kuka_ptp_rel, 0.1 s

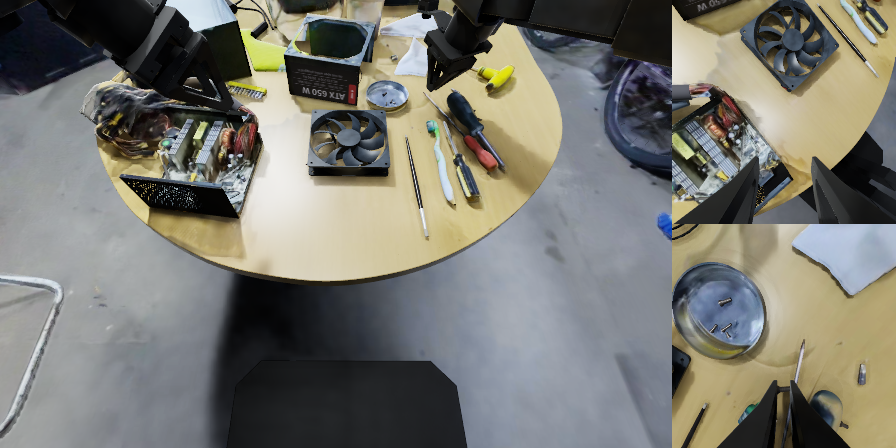R joints -84 23 103 -52 -100 4 63, 730 -159 47, 12 18 -98, 52 -85 -10, 10. L joints 77 -56 -73 114 97 13 -69, 522 169 178, 17 -45 -88, -68 -69 23, 39. Torso joints 120. Base. Camera 219 25 407, 50 0 -87, 0 -100 0

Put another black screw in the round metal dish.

R: PTP_REL {A1 0.30, A2 -0.92, A3 -0.30, A4 0.33, A5 -0.24, A6 -0.28, A7 -0.26}
R: GRIP(0.0)
L: GRIP(40.3)
